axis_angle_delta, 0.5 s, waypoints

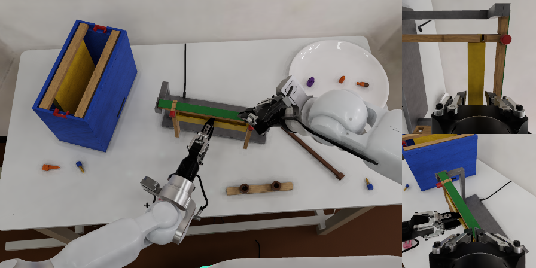R 524 -79 247, 40 49 -78, 77 -64 0, 8. L 543 -13 171, 89 -45 1, -1 1 100, 38. Camera 108 26 1081, 40 -1 -91, -2 -100 0

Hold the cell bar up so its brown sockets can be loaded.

right position: -9.0 0.2 -3.6; rotation: -0.39 0.12 0.91 20.1; gripper: 3.8
left position: -1.8 0.7 -0.1; rotation: 0.78 -0.25 -0.57 0.3; gripper: 3.7
